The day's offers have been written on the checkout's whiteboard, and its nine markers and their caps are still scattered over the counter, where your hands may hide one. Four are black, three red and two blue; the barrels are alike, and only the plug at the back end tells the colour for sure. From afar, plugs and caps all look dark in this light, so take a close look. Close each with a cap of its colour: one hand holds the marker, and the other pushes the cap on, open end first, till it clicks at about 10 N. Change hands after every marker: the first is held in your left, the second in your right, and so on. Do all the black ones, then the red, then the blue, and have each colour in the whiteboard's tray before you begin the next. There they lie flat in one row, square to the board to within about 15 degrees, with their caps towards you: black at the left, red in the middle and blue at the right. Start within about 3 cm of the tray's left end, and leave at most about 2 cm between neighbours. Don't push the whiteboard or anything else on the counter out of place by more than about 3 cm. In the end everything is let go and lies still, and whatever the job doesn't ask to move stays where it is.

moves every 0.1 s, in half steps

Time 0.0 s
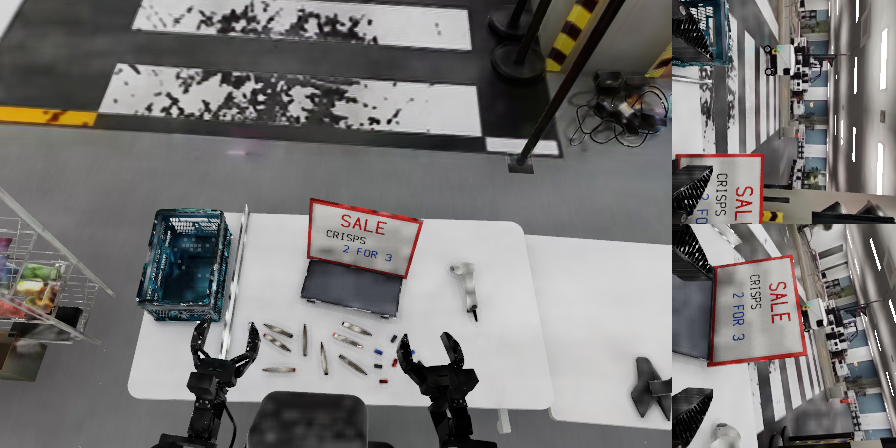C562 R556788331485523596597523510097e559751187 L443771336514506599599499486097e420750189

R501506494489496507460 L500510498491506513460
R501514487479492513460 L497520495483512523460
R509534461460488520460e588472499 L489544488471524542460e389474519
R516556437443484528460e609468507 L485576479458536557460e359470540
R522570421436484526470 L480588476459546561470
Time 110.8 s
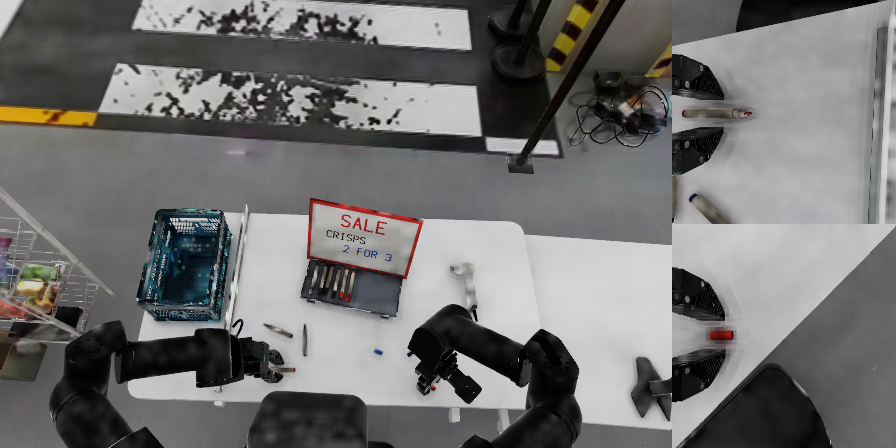C562 R571845306512599487427500432029e601727281 L464845316535594499501500600029e386729289

R498510499
R498504499
Re498494507
Re498494507
R499498504
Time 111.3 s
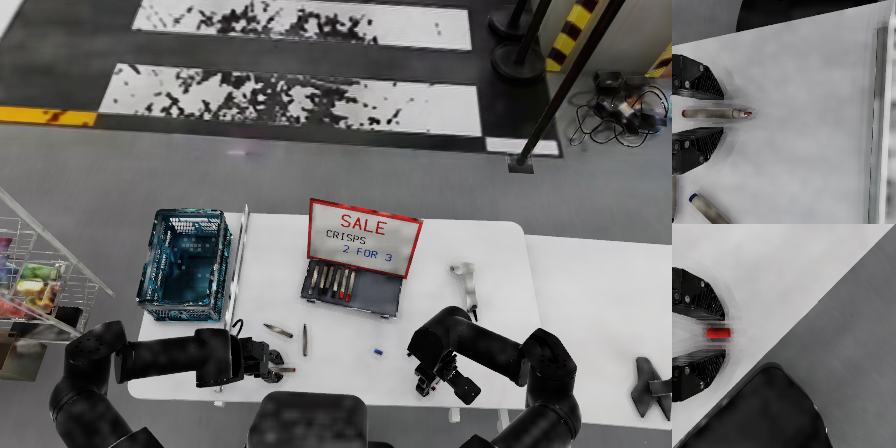C562 R571846305511599487427500432030e601727282 L464845316535594499501500600029e386729289

R499498504
hold
hold
hold
hold
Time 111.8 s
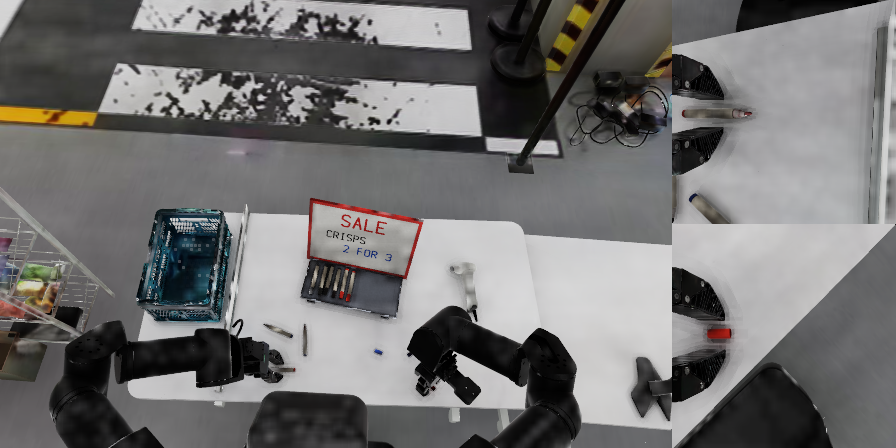C562 R571846305511599487427500432030e601727282 L464845316535594499501500600029e386729289

hold
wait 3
R500500500500498500470 L500500500500500500471
R500502500500498500470 L500500500500500500471
R500502500500500500480 L500502502500500500480
R505504503501500498491 L499502502500500502491
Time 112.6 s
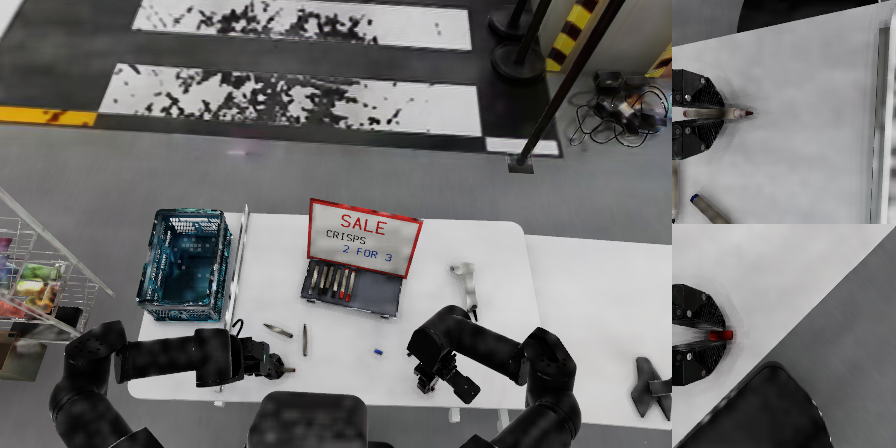C562 R570846306511599487427499431010e601726282 L464845316535594499501501600010e386729289

R505488503501500498491 L498492500500500502491
R504472501501500498491 L498482500500500502491
R491448498501524506491 L502456501501492498491
R481436505507548513491 L509436504502484493491
R473446515508568515491 L517432519505468488491
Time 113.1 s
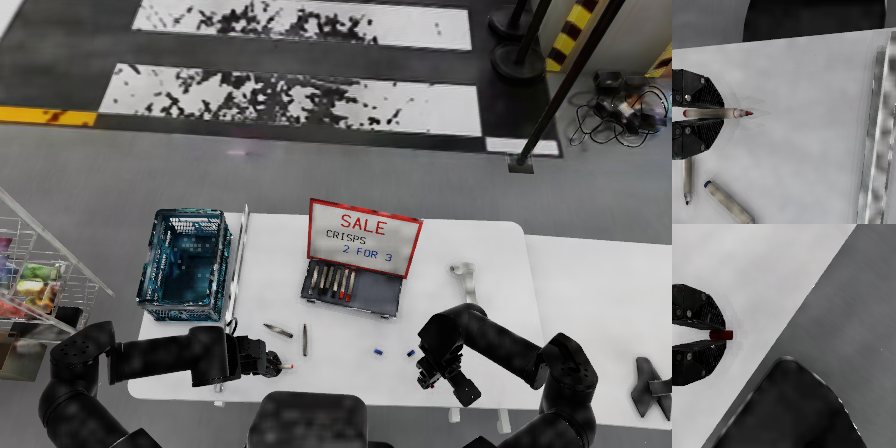C562 R567836306504599489413498451010e606723277 L464837318536593504490499600010e382726287

R457460508504576517491 L524434529506454484491
R451472512500578518491 L524444533504450481491
R447476509496578519491 L525450537503452479491
R441480510492578518491 L526456541505452476491
R438484507488576519491 L529460542502454475491
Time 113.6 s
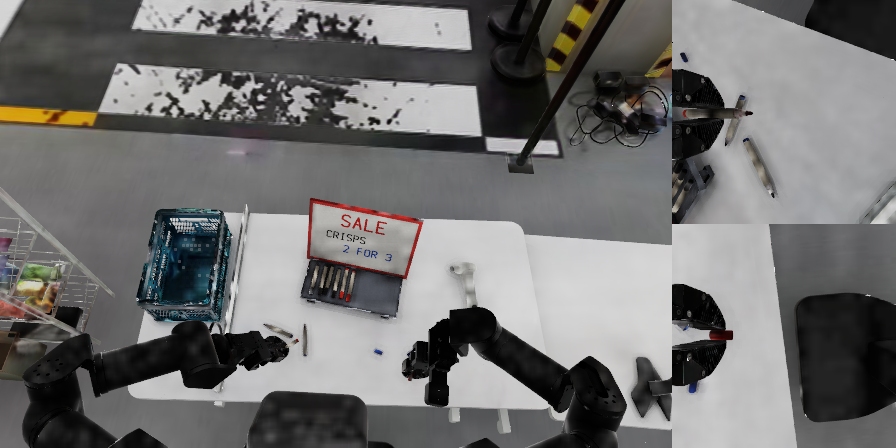C562 R553828311480598492404482523010e613721267 L469824327545585526448502585010e377726279

R434486508484574520491 L528466540500454473491
R432488508480574521491 L527468545501454471491
R431488511478574522491 L524472541501456469491
R429490511475574525491e499526478 L524474541498456467491
R427490512471570524491e492532483 L524476539498458467491
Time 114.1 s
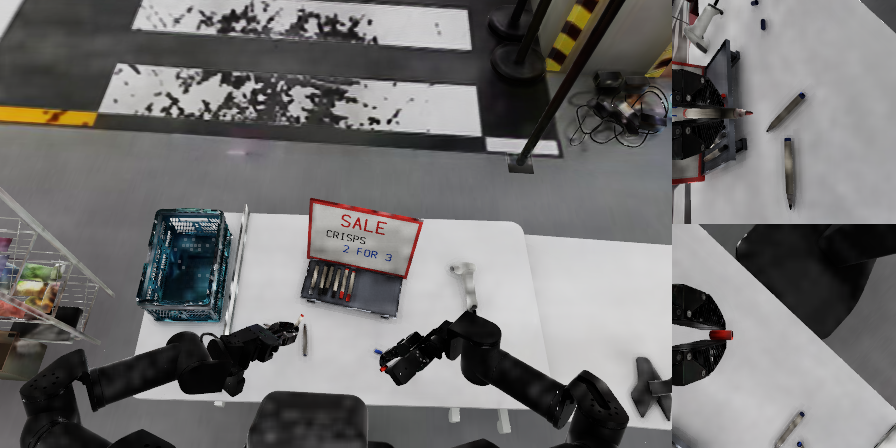C562 R536825314456590495447479582010e613725262 L476816339552571547420520557010e376731273

R425490514469568524491 L528478539498458466491e509540471
R424488516467566524491 L531482534497460462491e513546470
R426490518463566525491 L529484534496462460491
R427492522459564526491 L526486531496464460491
R429492523457562527491 L529486528498466457491
